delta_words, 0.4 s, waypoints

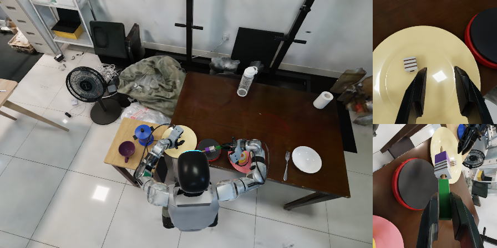R 194 1009 424, -83 53 16, -37 -74 56, 15. L -34 1077 503, 61 62 49, 67 -7 -74, 34. Camera 1163, 0 87 49, 100 0 0

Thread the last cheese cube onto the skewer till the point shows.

R right 2 tipright 1 close 15 L left 34 down 24 away 28 tipnear 1 ccw 12 tipleft 5 close 1
